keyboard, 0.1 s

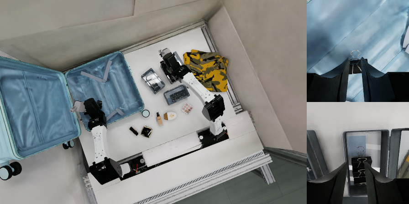R 97 983 305, -24 83 50, 88 -4 48, 35. L -390 965 57, -63 67 39, 34 -22 92, 21. Camera 1061, 0 100 8, 100 0 0

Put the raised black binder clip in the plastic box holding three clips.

R> a11 r12 s9 k3 j5 z12 L> d14 r11 w19 i6 e2 l4 x17
